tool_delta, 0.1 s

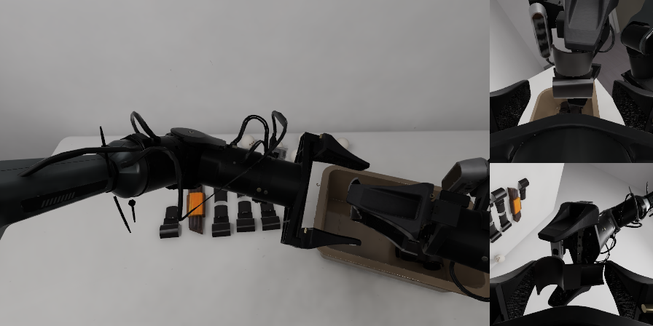R 136 286 182, -85 18 49, -36 -88 -30, 79. L 133 303 198, 96 23 -15, -24 40 -89, 93. Camera 586, -1 75 66, 100 2 0

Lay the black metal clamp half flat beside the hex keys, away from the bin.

R500500500500500500489 L502500499500501501501
